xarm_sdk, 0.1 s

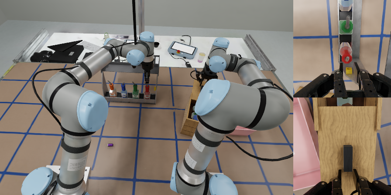R 622 -423 198, 0 1 -100, 27 96 1, 27. L 621 -50 221, -1 -1 -100, 100 -2 -1, 26. Camera -110 -63 949, 63 1 -78, 4 -100 1
right.set_servo_cartesian([621.8, -423.2, 198.3, 179.7, -0.1, 164.1])
right.set_gripper_position(254)
left.set_servo_cartesian([621.5, -50.0, 221.4, -179.6, 0.6, 88.7])
left.set_gripper_position(244)

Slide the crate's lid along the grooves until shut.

right.set_servo_cartesian([627.7, -424.1, 197.1, 179.7, -0.3, 164.2])
right.set_gripper_position(251)
left.set_servo_cartesian([621.4, -50.0, 221.2, -179.6, 0.6, 88.7])
left.set_gripper_position(246)
